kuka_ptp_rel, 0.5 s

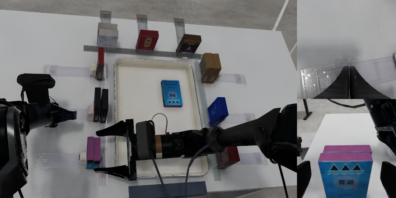R joints 55 126 -52 -41 -61 12, 184 158 74, 1 98 -21, 100 -1 0, 82. L joints 9 100 -30 -94 24 104, 310 267 17, 45 -31 -84, -16 -95 27, 0. Camera -8 199 719, 45 -23 -87, -9 -97 21

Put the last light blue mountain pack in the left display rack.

R: PTP_REL {A1 -4.30, A2 -8.98, A3 7.90, A4 -6.39, A5 6.13, A6 -6.25}
R: GRIP(81.9)
L: PTP_REL {A1 -0.20, A2 0.13, A3 0.33, A4 -1.91, A5 -0.04, A6 2.02}
